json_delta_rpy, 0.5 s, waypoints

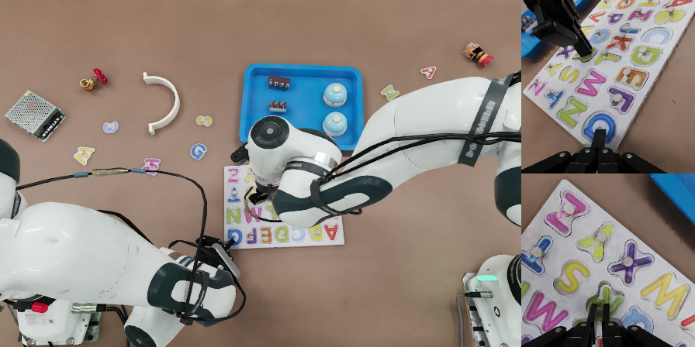R 219 29 25, 1 0 -100, 68 -73 0, 9. L 90 132 22, 62 -36 -70, -74 -57 -36, 0. Camera -110 23 1043, 35 3 -93, 1 -100 -3

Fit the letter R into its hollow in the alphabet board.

{"right": {"position": {"x": 2.1, "y": 5.7, "z": -7.5}, "rotation": {"roll": 0.0, "pitch": 0.1, "yaw": 0.0}, "grip": 0.00}, "left": {"position": {"x": -2.1, "y": 5.9, "z": -13.9}, "rotation": {"roll": 1.3, "pitch": 0.4, "yaw": 0.1}}}
